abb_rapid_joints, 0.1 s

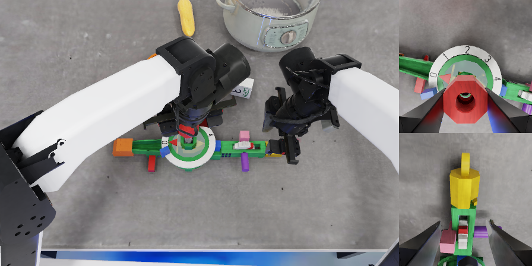R joints 19 104 78 -57 -14 107, 326 -147 68, -1 26 -97, -100 -3 0, 47. L joints -48 116 110 -75 -15 -64, 321 22 136, 25 8 -97, 30 -96 0, 40. Camera 4 -1 706, 46 0 -89, 3 -100 2
T_ROB_R: MoveAbsJ [18.8,103.9,78.3,-57.3,-14.4,106.9], vmax, fine, tool0;
T_ROB_R: g_MoveTo 47.2;
T_ROB_L: MoveAbsJ [-48.3,116.1,109.8,-74.9,-15.2,-63.6], vmax, fine, tool0;
T_ROB_L: g_MoveTo 39.7;

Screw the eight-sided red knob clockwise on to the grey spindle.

T_ROB_R: MoveAbsJ [19.1,104.4,77.2,-55.6,-14.4,107.2], vmax, fine, tool0;
T_ROB_R: g_MoveTo 46.0;
T_ROB_L: MoveAbsJ [-48.4,115.9,109.7,-74.9,-15.0,-63.5], vmax, fine, tool0;
T_ROB_L: g_MoveTo 0.0;
